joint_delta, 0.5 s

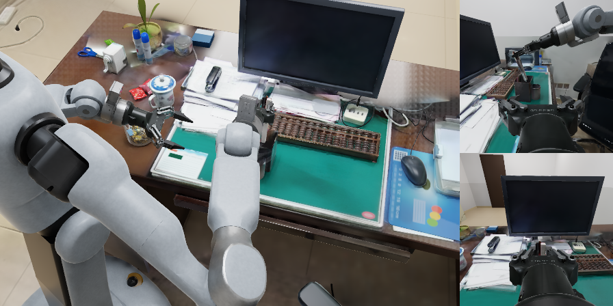R joints -48 22 -7 116 69 -18 17, 574 -236 237, 87 31 -39, 34 -94 0, 25. L joints 68 -58 6 -120 -21 27 15, 385 -108 172, 46 -83 -31, -87 -49 0, 101. Camera -196 -741 1110, 49 41 -77, 63 -77 -1

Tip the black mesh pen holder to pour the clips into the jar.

R434548475432416571469489 L500500500500500500500501
